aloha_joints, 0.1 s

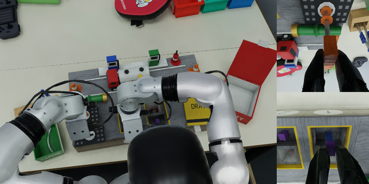R joints -100 -23 92 7 7 -14 74, 237 38 114, -2 1 -100, -3 100 1, 11. L joints -134 83 -130 -23 23 -32 -49, 285 175 185, 47 3 -88, -5 100 1, 13. Camera -55 55 849, 46 -7 -88, -14 -99 0
[-2.336, 1.456, -2.262, -0.406, 0.408, -0.553, -0.860, 0.16, -1.743, -0.396, 1.599, 0.121, 0.126, -0.242, 1.289, 0.14]

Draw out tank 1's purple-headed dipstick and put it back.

[-2.334, 1.454, -2.261, -0.404, 0.406, -0.560, -0.851, 0.00, -1.738, -0.386, 1.606, 0.128, 0.108, -0.246, 1.283, 0.02]
